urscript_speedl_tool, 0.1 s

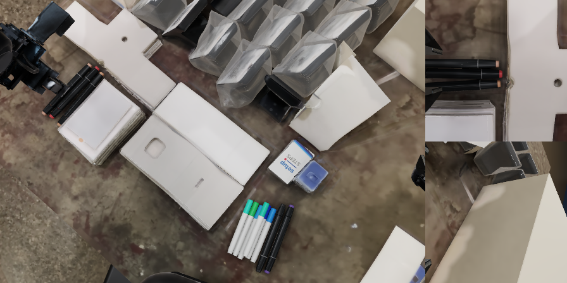R 436 894 126, 8 59 80, 100 0 -9, 107. L -335 1003 301, 14 99 2, 76 -9 -65, 38. Camera 1093, 0 99 17, 100 0 0

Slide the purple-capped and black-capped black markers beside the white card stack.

speedl(in_tool([0.000, 0.000, 0.000, 0.00, 0.00, 0.00]), a=5) # right
rq_move(0) # right
speedl(in_tool([0.005, 0.087, 0.004, 0.13, -0.03, -0.03]), a=5) # left
rq_move(164) # left
